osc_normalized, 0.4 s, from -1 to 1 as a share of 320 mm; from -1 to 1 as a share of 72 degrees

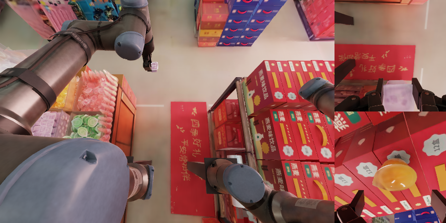R 391 -719 405, 47 -21 -86, 42 91 1, 87. L 500 97 440, 0 -1 -100, 100 4 0, 40. Camera 74 -6 1017, 32 2 -95, 2 -100 -2

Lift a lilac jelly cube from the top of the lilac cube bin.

[0.000, 0.000, 0.000, 0.000, 0.000, 0.000, -0.99, -0.063, -0.100, 0.028, 0.004, -0.003, -0.019, 0.44]
